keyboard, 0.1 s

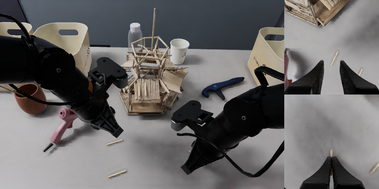R 137 428 221, -16 97 17, 75 1 66, 3. L -79 362 275, 25 93 27, 70 2 -72, 26. Camera 463, 1 71 71, 100 -1 0

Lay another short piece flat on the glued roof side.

R> a7 r9 w7 e2 x3 L> a4 f4 s4 e2
